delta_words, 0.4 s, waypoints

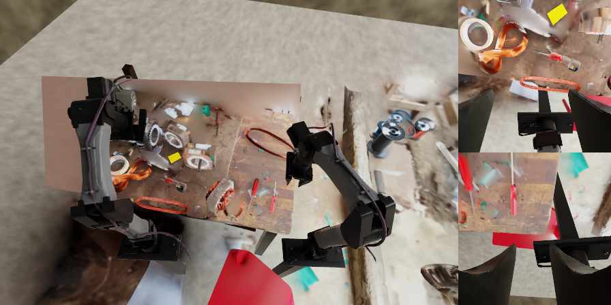R 248 809 383, 0 99 12, 99 2 -15, 40. L -325 660 473, 1 87 50, 100 1 -4, 87. Camera 982, 1 85 53, 100 -1 0

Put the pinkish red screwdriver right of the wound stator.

R left 49 down 113 near 20 tipnear 7 cw 4 close 1
